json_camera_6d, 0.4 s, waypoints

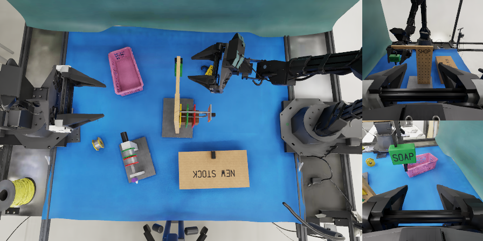R 41 -170 677, -96 -13 26, 18 -97 19, 60. L -194 -48 496, 100 1 7, 0 98 -19, 65. Camera 771, 1 -19 -98
{"right": {"position": [0.041, -0.170, 0.677], "rotation": [-0.225, -0.226, -0.948, 0.177, -0.966, 0.189], "gripper": 0.060}, "left": {"position": [-0.194, -0.048, 0.496], "rotation": [0.070, -0.194, -0.978, -0.001, 0.981, -0.195], "gripper": 0.065}}

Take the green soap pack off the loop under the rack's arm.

{"right": {"position": [0.036, -0.152, 0.622], "rotation": [0.042, -0.196, -0.980, 0.034, -0.980, 0.198], "gripper": 0.060}, "left": {"position": [-0.194, -0.048, 0.496], "rotation": [0.071, -0.193, -0.979, -0.001, 0.981, -0.194], "gripper": 0.065}}
